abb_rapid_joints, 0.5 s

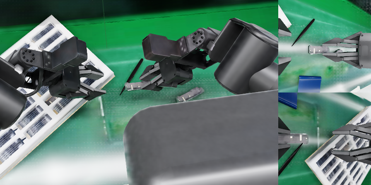R joints -27 -31 50 -110 6 43 59, 367 7 89, -2 63 -78, 100 4 0, 18. L joints -11 47 -29 -111 4 27 -63, 369 130 103, 3 -69 -72, -100 -4 1, 39. Camera 45 66 881, 35 -4 -94, -11 -99 0
T_ROB_R: MoveAbsJ [-26.6,-30.8,50.1,-109.5,5.5,43.4,59.1], vmax, fine, tool0;
T_ROB_R: g_MoveTo 18.3;
T_ROB_L: MoveAbsJ [-11.3,47.2,-29.2,-111.0,4.0,26.7,-62.5], vmax, fine, tool0;
T_ROB_L: g_MoveTo 38.6;

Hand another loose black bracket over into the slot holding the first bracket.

T_ROB_R: MoveAbsJ [-26.0,-26.8,50.3,-109.2,6.2,47.1,56.3], vmax, fine, tool0;
T_ROB_R: g_MoveTo 0.0;
T_ROB_L: MoveAbsJ [-13.9,44.1,-32.2,-109.2,2.5,26.1,-63.4], vmax, fine, tool0;
T_ROB_L: g_MoveTo 40.1;
